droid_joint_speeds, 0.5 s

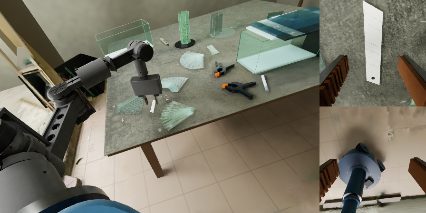R joints 67 10 -113 -57 -130 -93, 272 -486 269, -1 0 -100, -67 -74 0, 68. L joints -19 41 -63 -90 92 -47, 526 536 33, -1 1 -100, 55 -83 -1, 46. Base. Head 42 48. Camera 176 37 545, 46 58 -68, 64 -74 -20

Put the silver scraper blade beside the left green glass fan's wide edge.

[0.00, 0.00, 0.00, 0.00, 0.00, 0.00, 0.00, -0.11, 0.00, 0.01, -0.02, 0.11, 0.00, 0.01, 0.000, 0.000, 0.000, 0.00, 0.00]
